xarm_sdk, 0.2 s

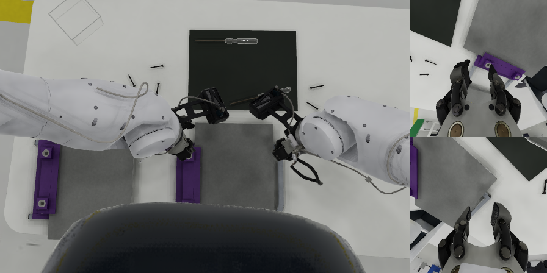R 355 -154 65, -1 23 -97, 66 -72 -18, 46. L 347 59 79, 7 -24 -97, -86 -51 6, 39. Camera 183 0 1062, 18 2 -98, 10 -100 0
right.set_servo_cartesian([355.3, -153.6, 65.4, -169.4, -8.4, 41.0])
right.set_gripper_position(325)
left.set_servo_cartesian([347.0, 58.6, 78.7, 176.6, -13.9, -58.6])
left.set_gripper_position(273)

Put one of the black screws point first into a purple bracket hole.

right.set_servo_cartesian([412.2, -174.3, 64.3, -178.5, -5.3, 64.1])
right.set_gripper_position(238)
left.set_servo_cartesian([381.6, 97.6, 73.6, 184.3, -9.2, -81.7])
left.set_gripper_position(185)
